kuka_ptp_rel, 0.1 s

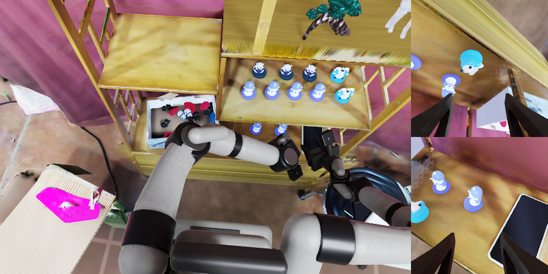R joints -51 79 -87 -99 64 -21 -9, 417 -307 122, 74 41 -53, 49 -87 0, 47. L joints -79 -14 -96 -81 -12 44 -71, 380 -163 128, 27 22 -94, -63 78 1, 53. Camera -28 40 1135, 41 1 -91, 6 -100 1

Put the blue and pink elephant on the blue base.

END
